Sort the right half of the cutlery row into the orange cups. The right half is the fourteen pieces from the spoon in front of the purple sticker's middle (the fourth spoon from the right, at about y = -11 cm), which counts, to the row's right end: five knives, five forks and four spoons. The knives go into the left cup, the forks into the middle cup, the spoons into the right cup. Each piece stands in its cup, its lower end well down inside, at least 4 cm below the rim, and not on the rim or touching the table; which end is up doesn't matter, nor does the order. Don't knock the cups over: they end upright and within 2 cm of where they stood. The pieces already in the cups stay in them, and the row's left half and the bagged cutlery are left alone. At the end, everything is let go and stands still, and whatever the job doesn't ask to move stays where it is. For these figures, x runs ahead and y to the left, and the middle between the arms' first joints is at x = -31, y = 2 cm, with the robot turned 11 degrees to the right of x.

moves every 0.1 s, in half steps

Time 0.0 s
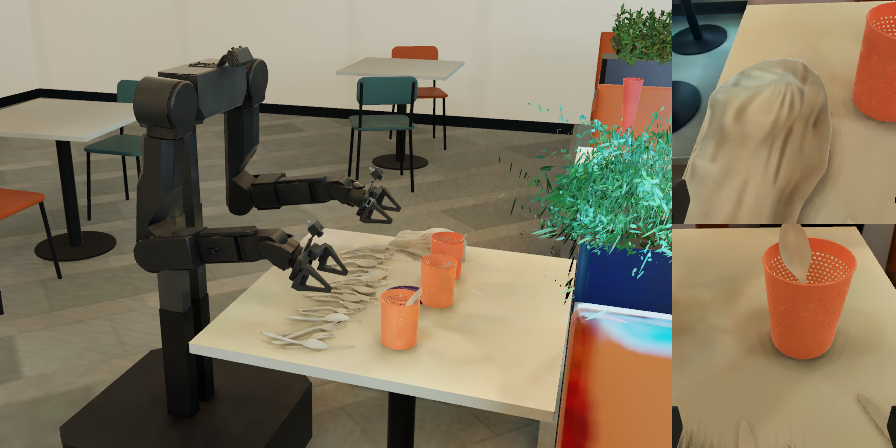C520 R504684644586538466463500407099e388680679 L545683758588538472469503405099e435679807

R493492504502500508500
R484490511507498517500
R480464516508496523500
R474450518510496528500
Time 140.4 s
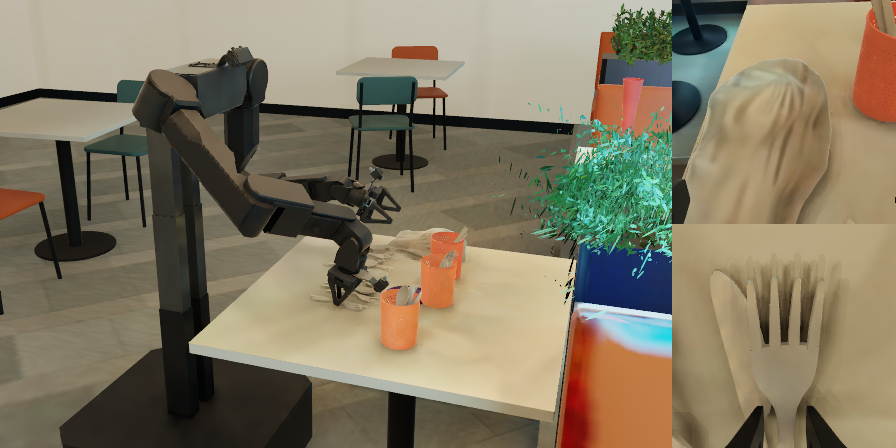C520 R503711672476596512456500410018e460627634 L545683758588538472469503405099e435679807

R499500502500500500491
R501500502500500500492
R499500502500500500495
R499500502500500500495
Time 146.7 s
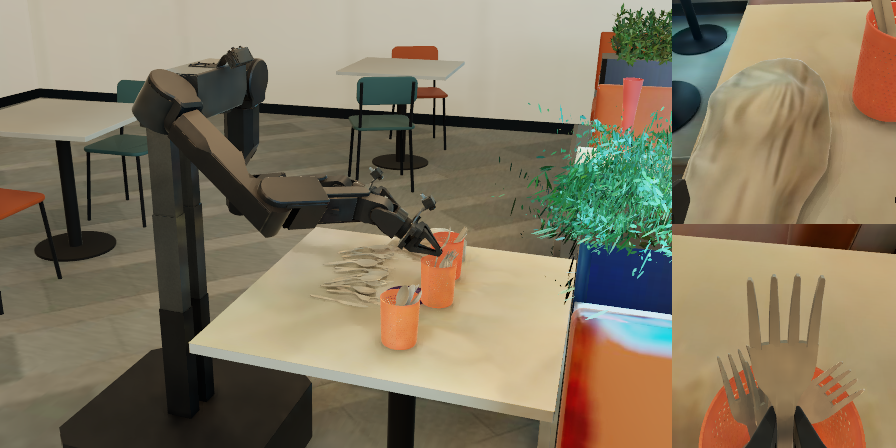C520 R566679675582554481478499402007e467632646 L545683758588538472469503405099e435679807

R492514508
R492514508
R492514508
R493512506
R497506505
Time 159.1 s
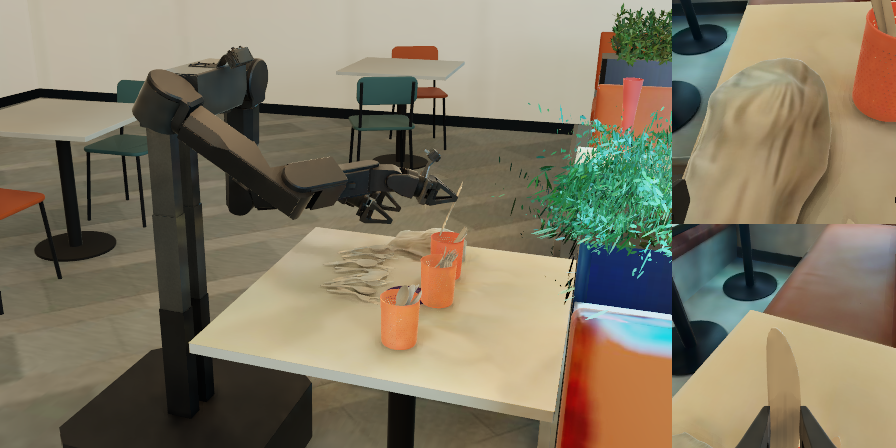C520 R581659717595532505505501400014e479631668 L545683758588538472469503405099e435679807

R493570491
R495564495
R496558499
R494556500
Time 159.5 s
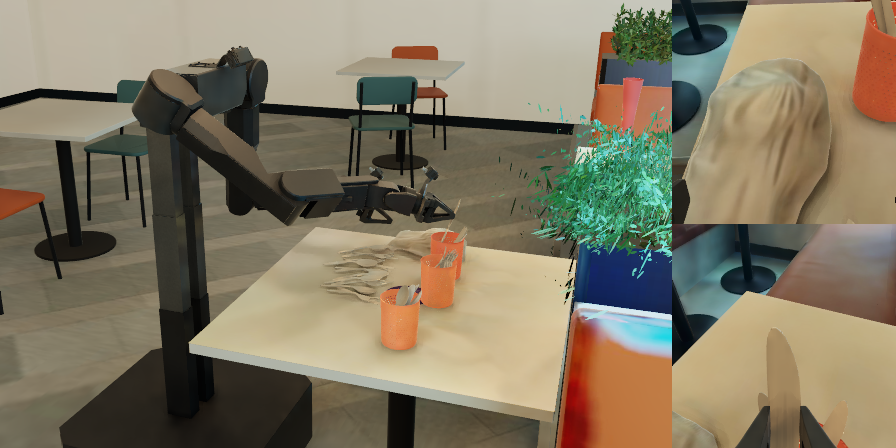C520 R580671717595532505505501400014e476636671 L545683758588538472469503405099e435679807

R495548495
R496542495
R497530497
R498524499
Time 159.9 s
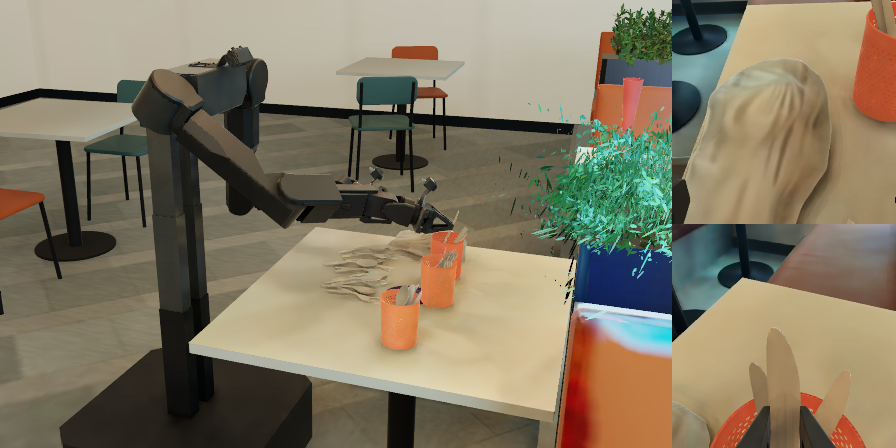C520 R579677716595532504504500400014e475638672 L545683758588538472469503405099e435679807

R498514501
R500508500
hold
hold
hold
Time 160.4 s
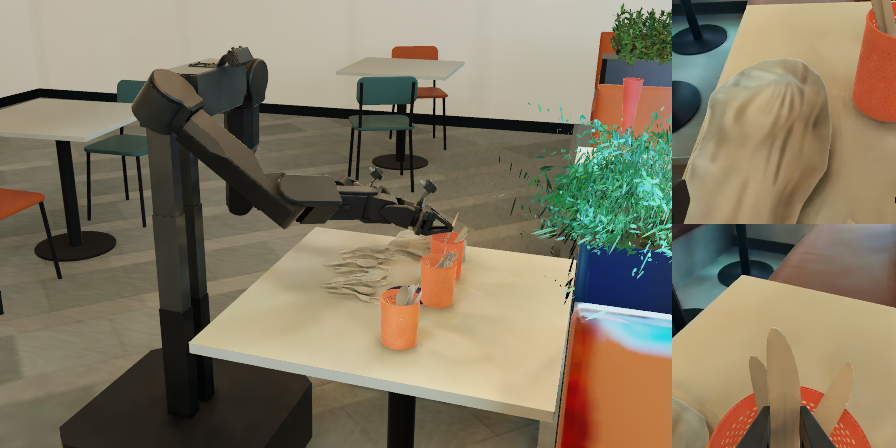C520 R579678716594533504504500400014e475639673 L545683758588538472469503405099e435679807

R500498500500502500514
R500494500500500500510
R480482502501500504509
R462470496500502506500
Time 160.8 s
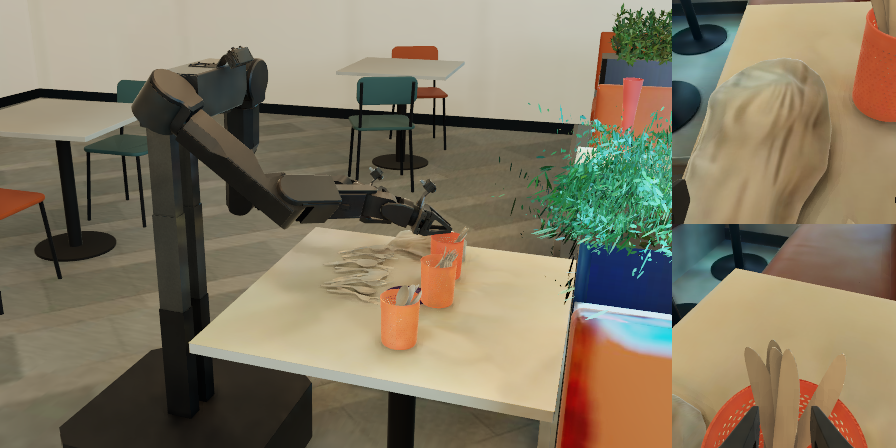C520 R577677716593536502502500400025e475639672 L545683758588538472469503405099e435679807

R448458498505500517500
R442462491507502531500
R442454491508504535500
R446444492507504533500
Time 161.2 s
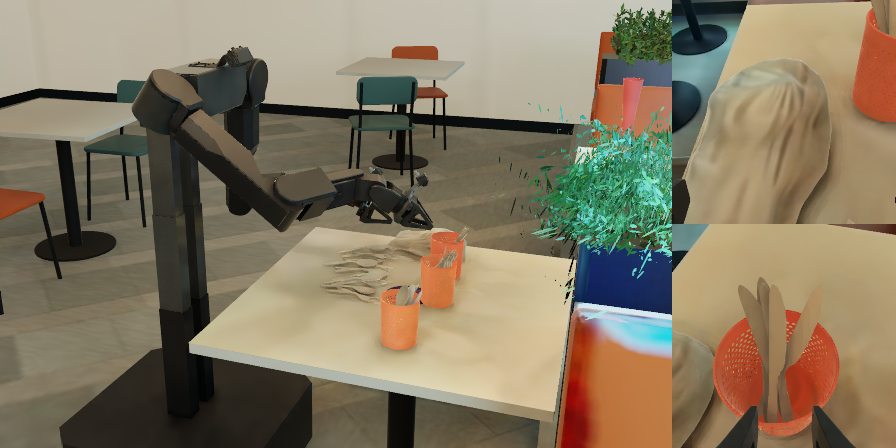C520 R564675714580560499495505400025e474636664 L545683758588538472469503405099e435679807

R444456486507504533500
R439476475506506536500
R440496465506506538500
R446502461506506538500
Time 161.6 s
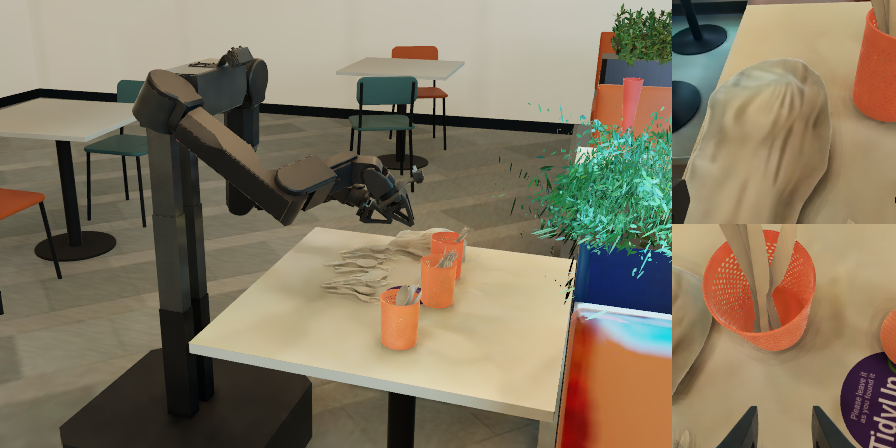C520 R551674711558581500488509401025e475629658 L545683758588538472469503405099e435679807

R448508456504508538500
R450512456504508536500
R450514454504510538500e492484471
R447516452503510541500
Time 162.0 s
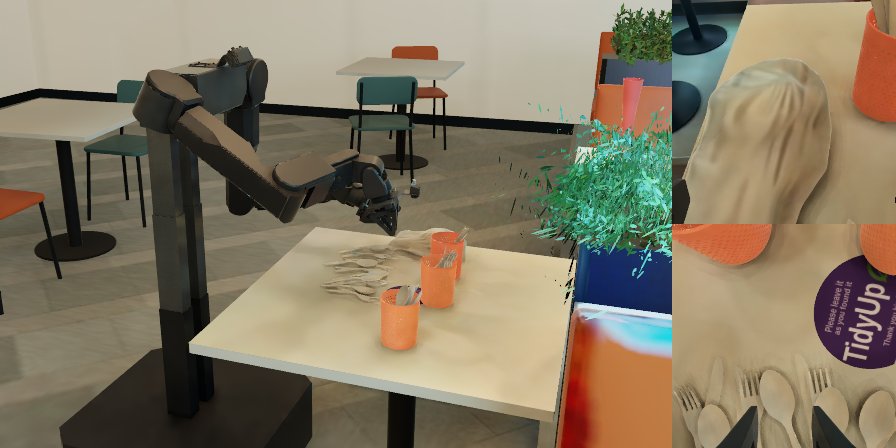C520 R539678706533594502481509402025e475626653 L545683758588538472469503405099e435679807

R451516451504512538500
R452514449504512538500
R455518444503512539500
R455520442501512539500e501458473
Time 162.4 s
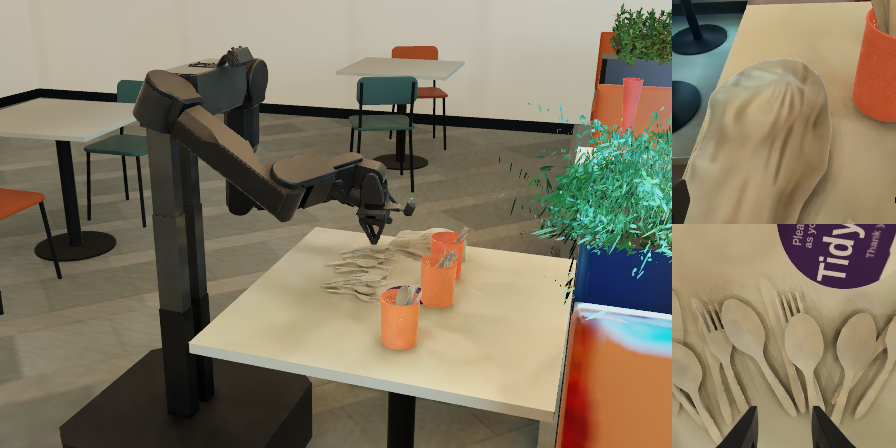C520 R525683701500600508473508404025e474623649 L545683758588538472469503405099e435679807

R458518445500512537500e504456476
R467512441497510532500
R458524445501512527500
R449536444500510521500
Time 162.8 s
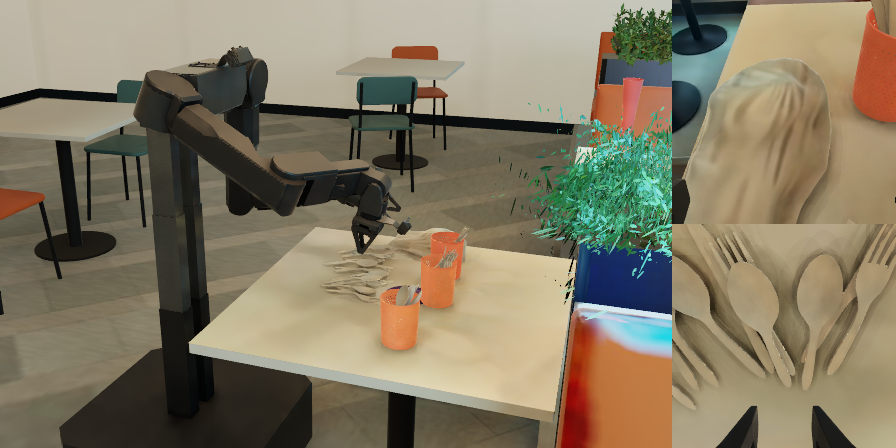C520 R518686696481598509467503406025e474619647 L545683758588538472469503405099e435679807

R442548450499506513500e475500461
R440562463500502506500e471510464
R461556478
R481554497
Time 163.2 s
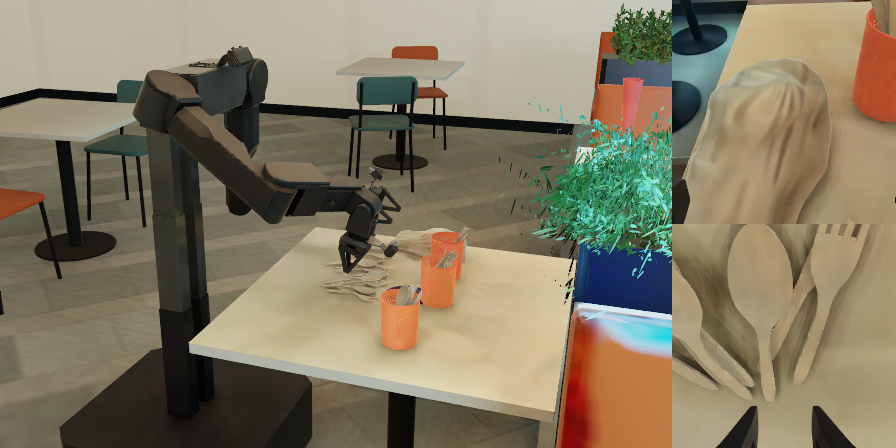C520 R509698689475596510465501406025e470622642 L545683758588538472469503405099e435679807

R493546506
R505538509
R508526514e515502523
R507522510e514498519
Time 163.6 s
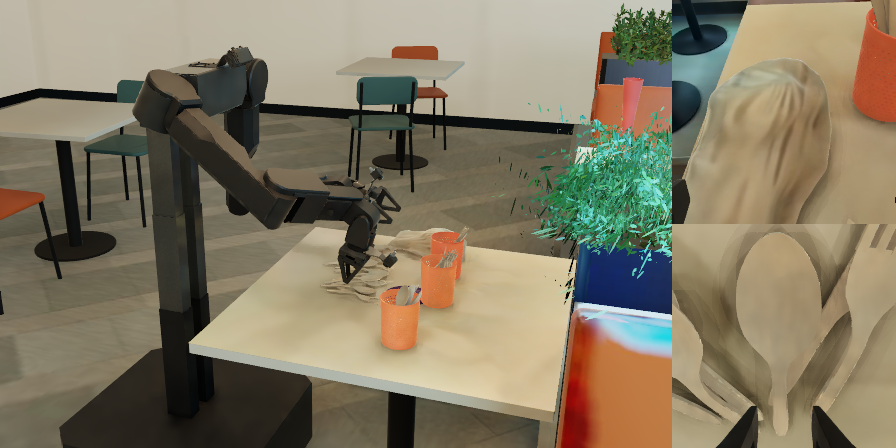C520 R508705692475596511465502406025e470626646 L545683758588538472469503405099e435679807

R503516503
R508510498
R506504498
R504502499
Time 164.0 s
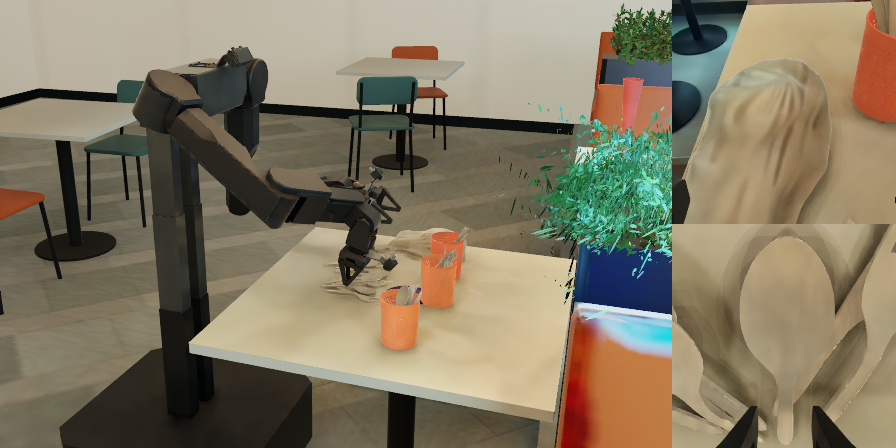C520 R509707693475596511465501407025e471626647 L545683758588538472469503405099e435679807

hold
hold
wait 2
R504502499
R502504499
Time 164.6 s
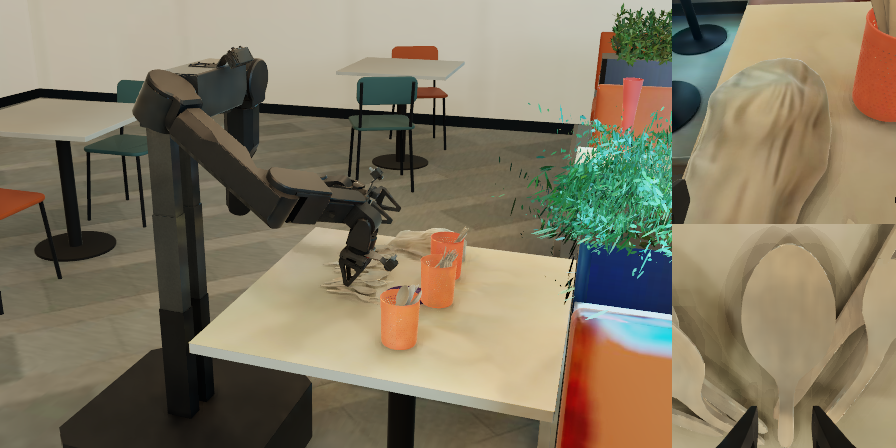C520 R510707693475596510465501406025e471627648 L545683758588538472469503405099e435679807

R502506499
R500508500
R500510500
R498510501
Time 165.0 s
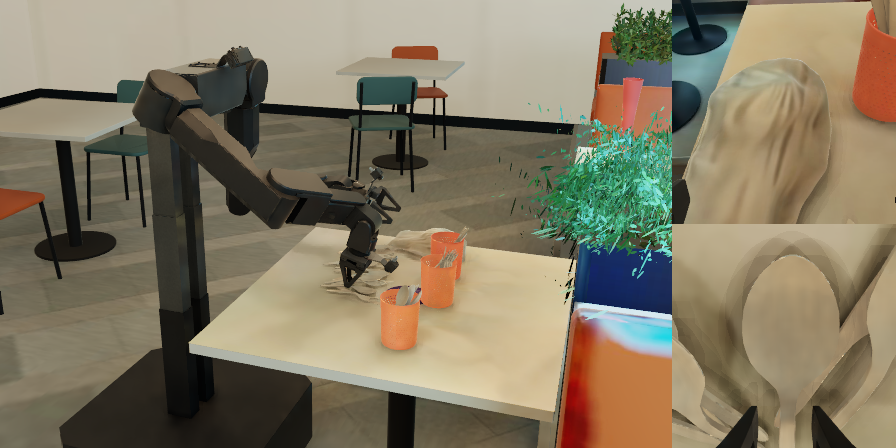C520 R510708693475596510465501406025e471627648 L545683758588538472469503405099e435679807

R498512499
R498510499
R499508498
R500506500
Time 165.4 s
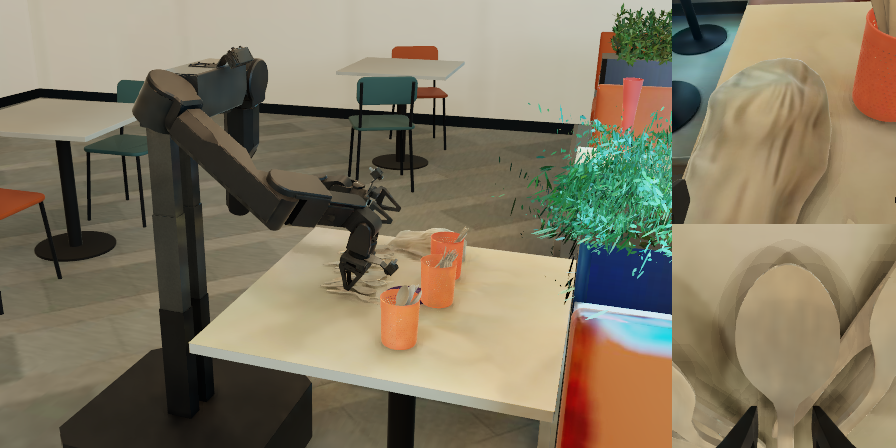C520 R510710692475596510464501407025e471628649 L545683758588538472469503405099e435679807

R500506500
R498504501500500500495
R500502500500500500495
R500502500500500500491
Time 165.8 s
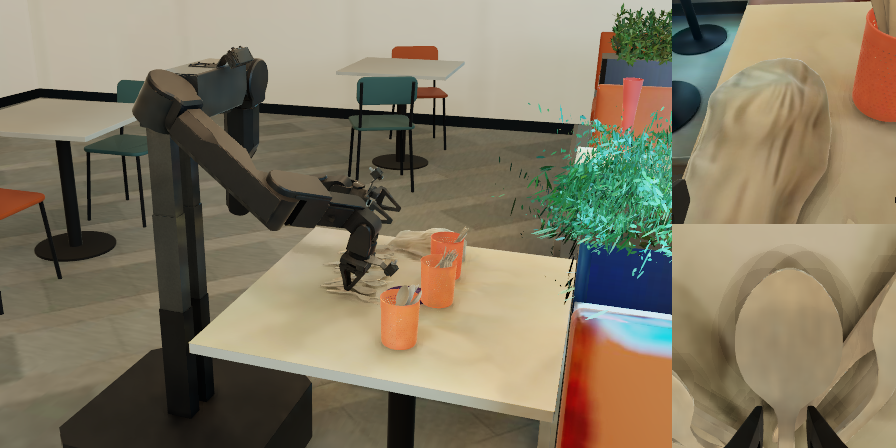C520 R510710692475596510464501407019e471628649 L545683758588538472469503405099e435679807

R500502500500500500491
R500502500500500500492
R500500500500500500494
R500500500500500500495
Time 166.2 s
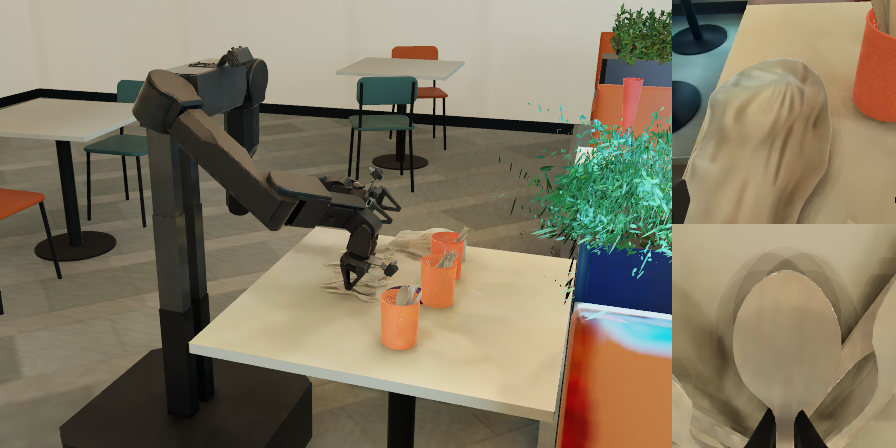C520 R510711692475596510464501407008e471628649 L545683758588538472469503405099e435679807

R500500500500500500495
R500500500500500500495
R500500500500500500495
R500490500499500498506
R500482500
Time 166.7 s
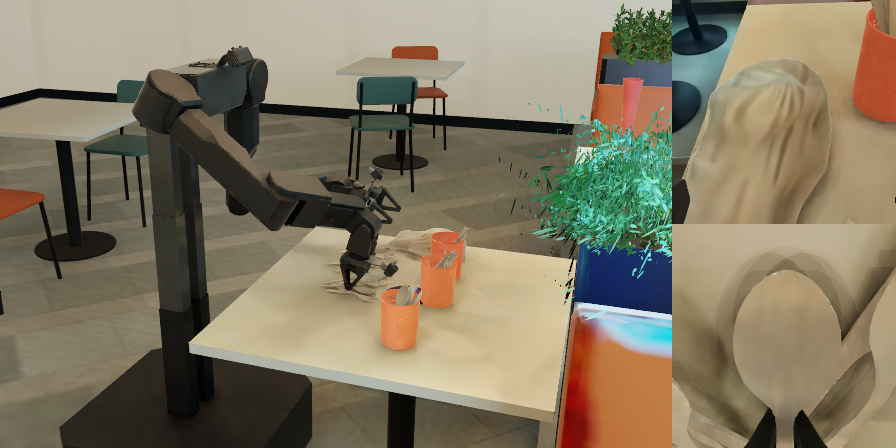C520 R510711692475596510464500407008e471628648 L545683758588538472469503405099e435679807

R502450499495500491500e502468477
R501420498493500483500
R511424480498496486500
R514456463500496492500
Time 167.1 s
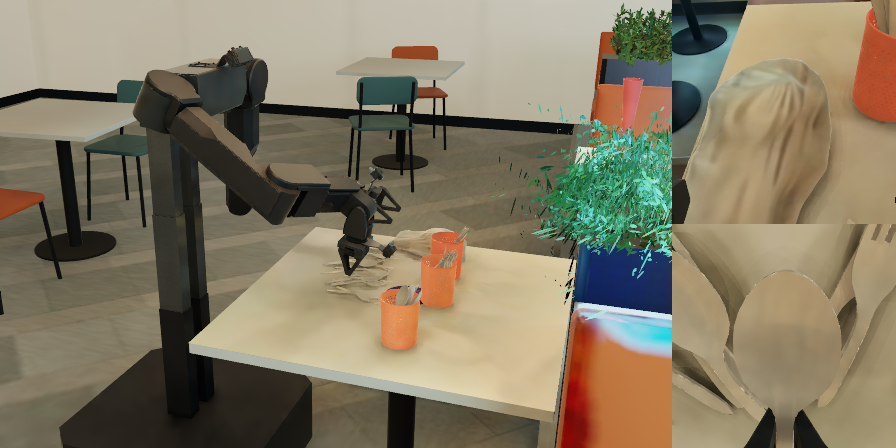C520 R510701693482598507465500406008e471623645 L545683758588538472469503405099e435679807

R512482455498502494500
R511484459
R511484464
R514482467
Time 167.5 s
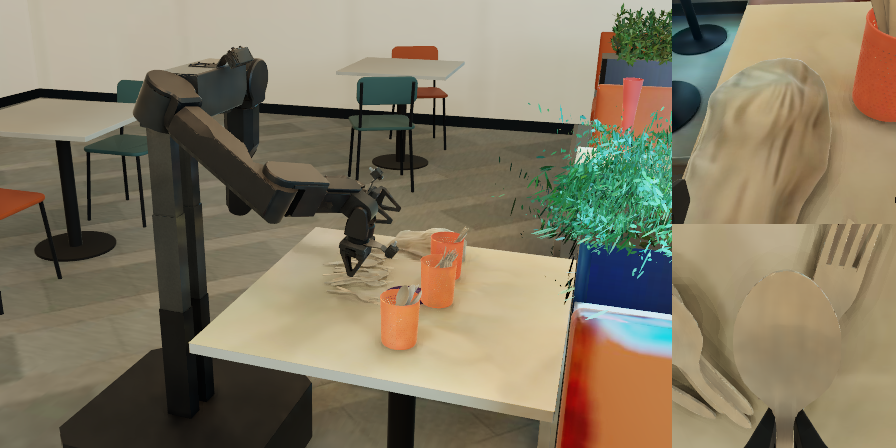C520 R511699688484598507465501406008e470621642 L545683758588538472469503405099e435679807

R512484468497502497500
R510486468
R512486468
R512484468499502496500
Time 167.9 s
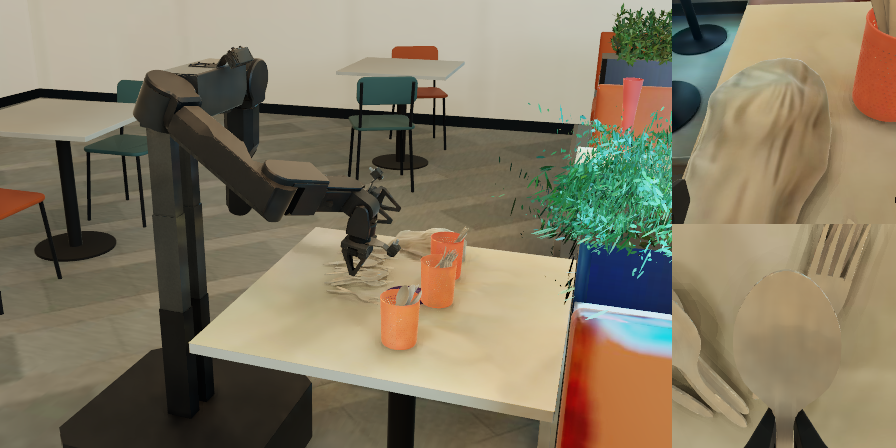C520 R512698687484599507466501406008e470620641 L545683758588538472469503405099e435679807

R508488471497504497500
R505490474497504497500
R505490482
R506490484
R505492482
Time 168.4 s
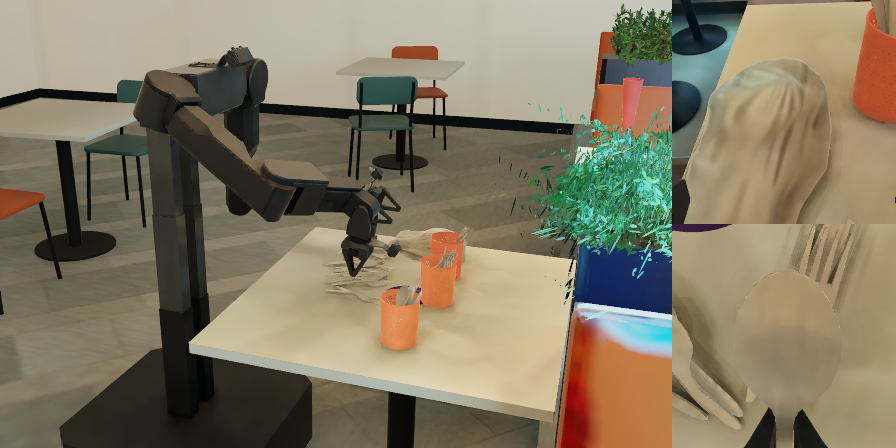C520 R513698685485599506466501406008e469620640 L545683758588538472469503405099e435679807

R503492482
R504492484
R502494493
R502498499
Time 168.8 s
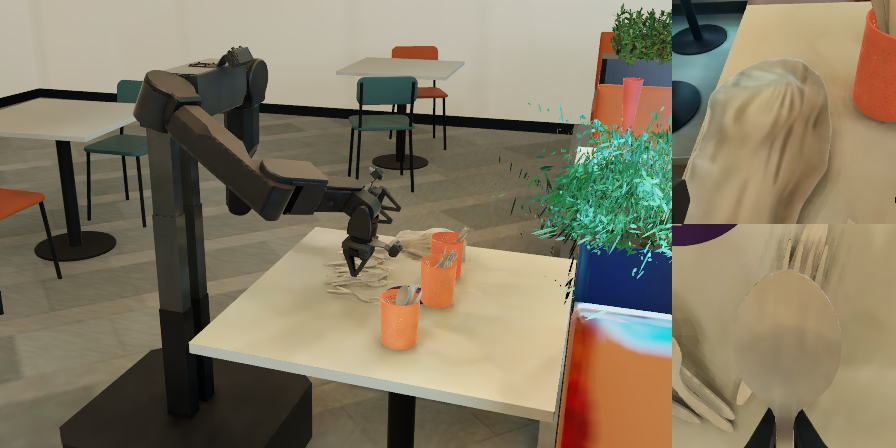C520 R513697682486599506464500407008e469618639 L545683758588538472469503405099e435679807

hold
hold
R508484483495500491500
R516468467493500481500
R525444441489502470500
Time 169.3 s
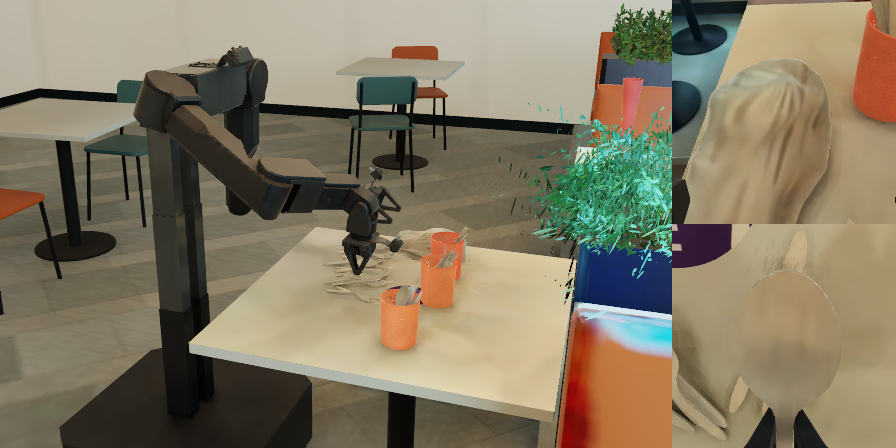C520 R516693678496600501464499407008e467617636 L545683758588538472469503405099e435679807

R531432427485502463500
R531424425487500460500
R530422429486500458500
R530422427486500458500
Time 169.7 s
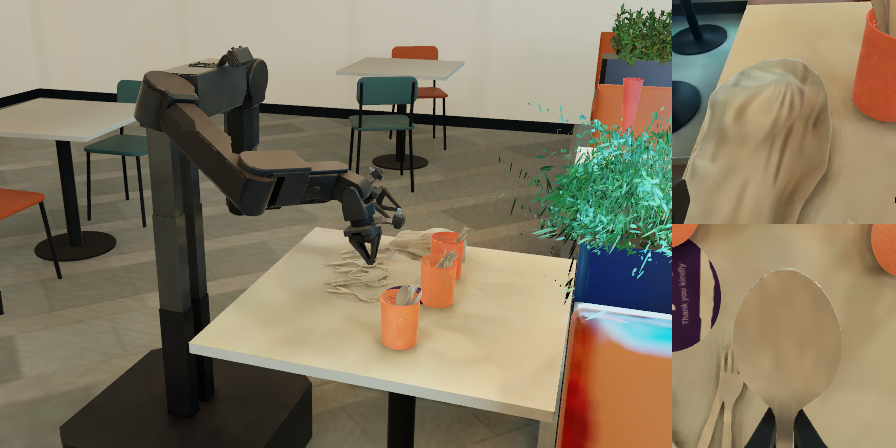C520 R523681663522597490462499408008e459611626 L545683758588538472469503405099e435679807

R530424427485500461500
R531426425485502461500
R533428424486500458500e446500463
R529442425487500462500e447510467
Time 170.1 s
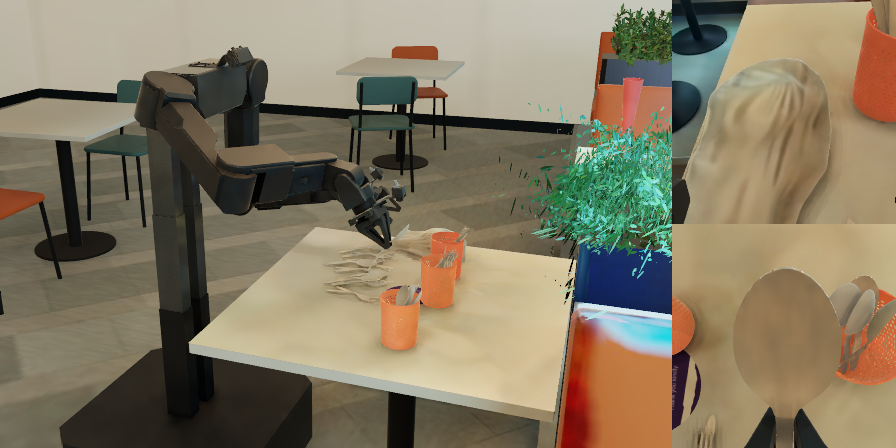C520 R532664646551583478462499408008e450607618 L545683758588538472469503405099e435679807

R521466426491504469500
R515498434492504477500
R517504433492504477500
R515522434491506482500
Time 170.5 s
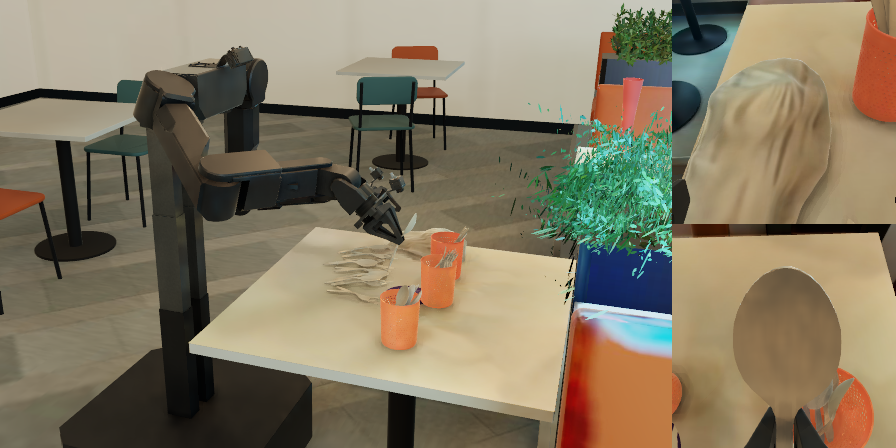C520 R539656633571565472463501407008e442610614 L545683758588538472469503405099e435679807

R506540434492508486500
R498562457496504495500
R489576470
R486576481501504504500
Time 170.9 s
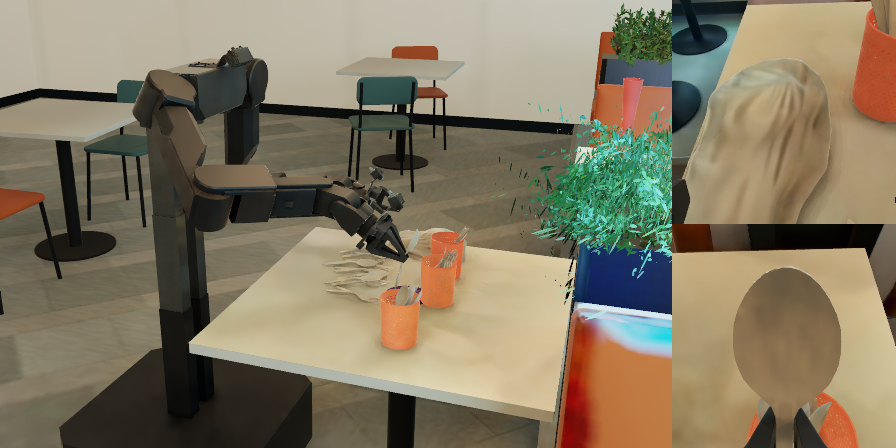C520 R540665626575559469462500408008e438616614 L545683758588538472469503405099e435679807

R485574490504506505500e489548513
R486570502504502505500e492548515
R493568510
R496558516
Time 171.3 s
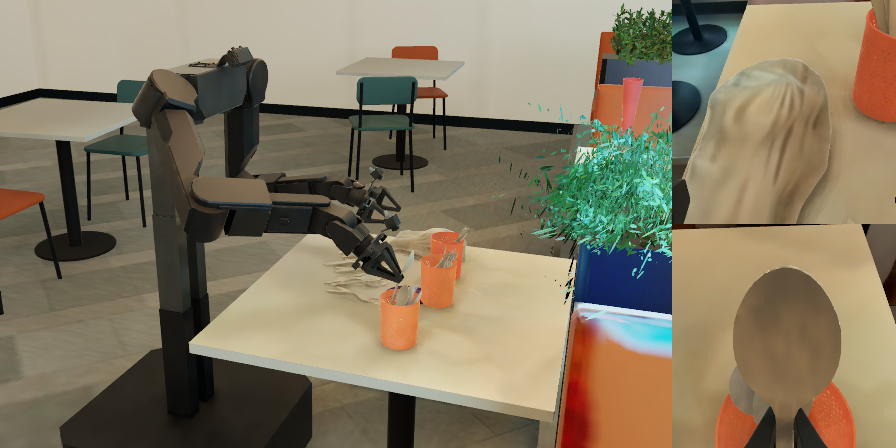C520 R537675624573560468461500408008e436623615 L545683758588538472469503405099e435679807

R497548511
R497540511
R496536509
R497526511
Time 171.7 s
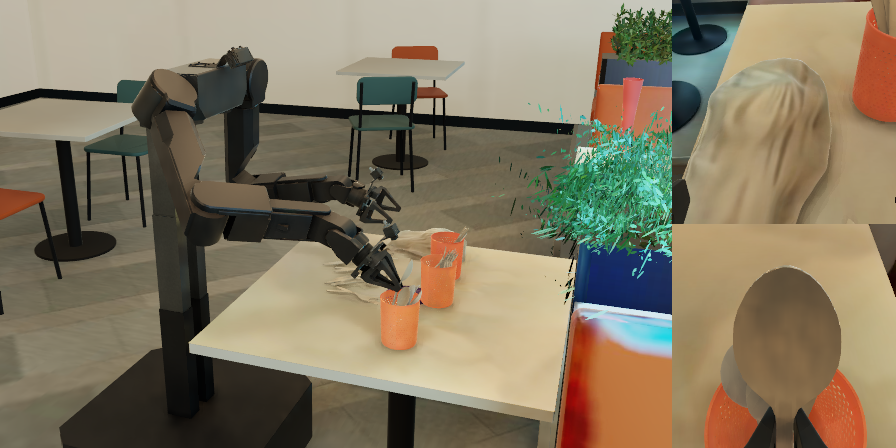C520 R537680624573560468460500408008e436625616 L545683758588538472469503405099e435679807

R499520511
R499516511
R499516511
R499516513
R499516513
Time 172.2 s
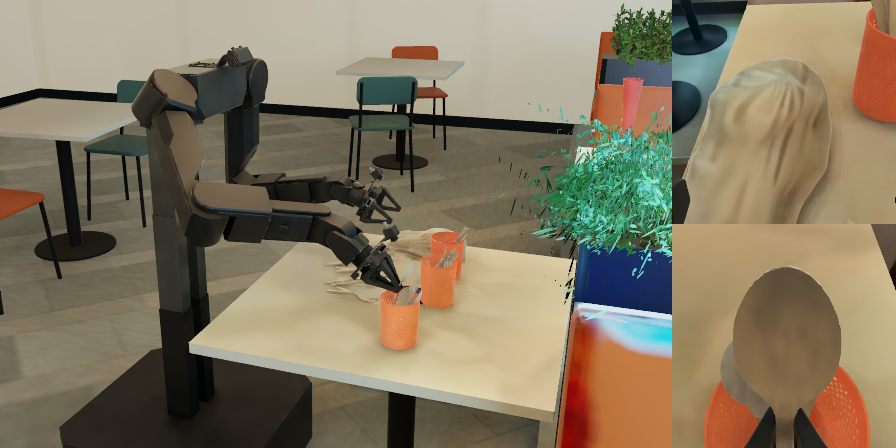C520 R537680624573560468460500408008e436626616 L545683758588538472469503405099e435679807

R499512511
R499506504
hold
hold
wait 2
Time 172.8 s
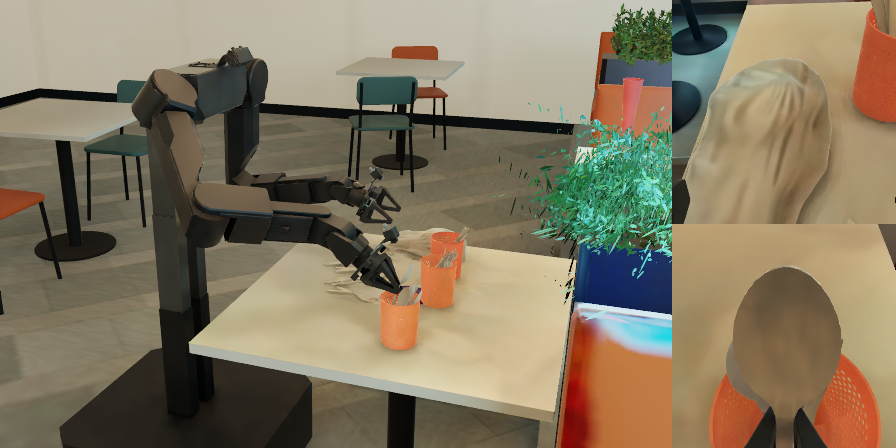C520 R537682626573561469460500408008e437626617 L545683758588538472469503405099e435679807

R501498502500500500515
R500494500500500500515
R481482507501500504522
R463468515504500505514
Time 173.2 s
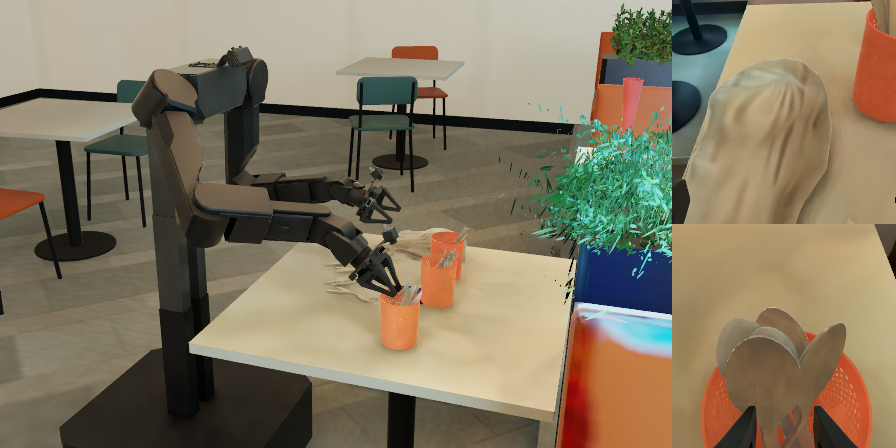C520 R535682626570563468459500409030e436626616 L545683758588538472469503405099e435679807

R451454524509498516517
R440452517514500529511
R449444525514498529513
R449446533515498531509
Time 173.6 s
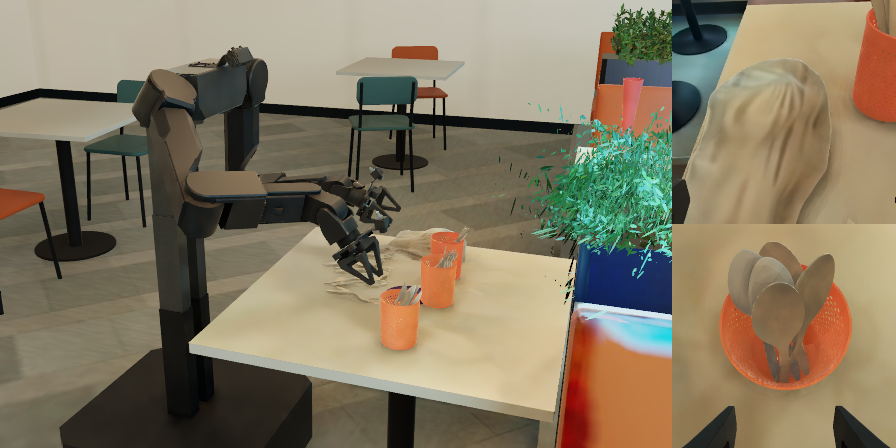C520 R524677630556579474457501410047e434619613 L545683758588538472469503405099e435679807

R455476554518498534496
R467492561515500533494e531480508
R480508568516500535491
R496518582518496534494
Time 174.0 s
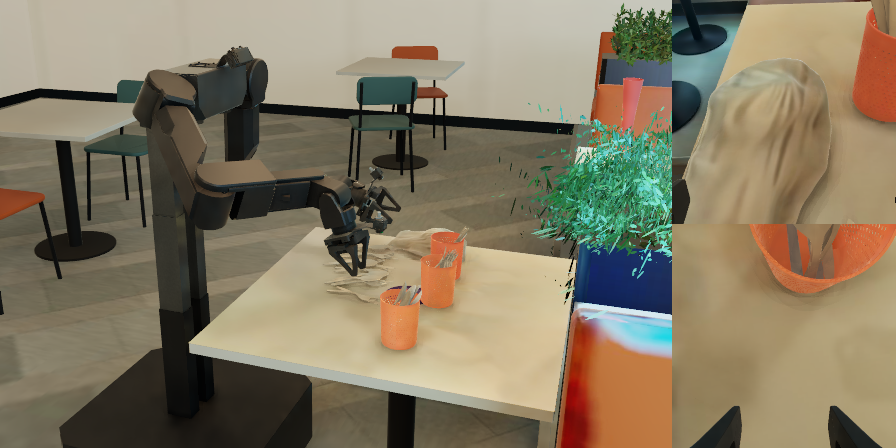C520 R514678645528595488456502410040e441614615 L545683758588538472469503405099e435679807

R500518575518498534491
R499520556514502536492
R494522552514504536491
R498522552514504536494
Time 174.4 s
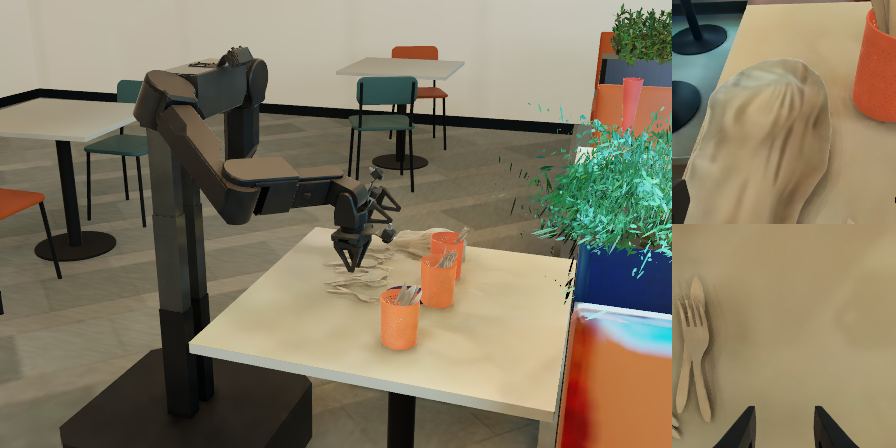C520 R512683660501600502455502411026e453615622 L545683758588538472469503405099e435679807

R498522551514502534500
R502522545511504530500
R500526546509504525500
R501530548508502521500e545496541
